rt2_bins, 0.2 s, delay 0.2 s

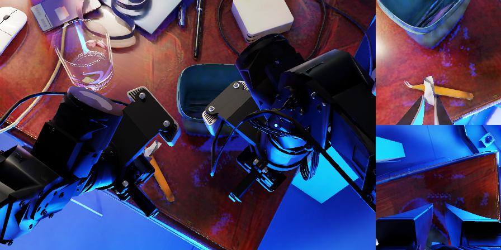R 343 -135 64, 1 1 -100, -72 69 0, 15. L 357 36 52, 37 -45 -82, -77 -64 1, 12. Camera 159 -5 689, 36 -3 -93, 1 -100 4

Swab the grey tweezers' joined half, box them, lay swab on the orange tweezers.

0 125 127 127 127 128 122 213 127 128 128 128 128 127 234
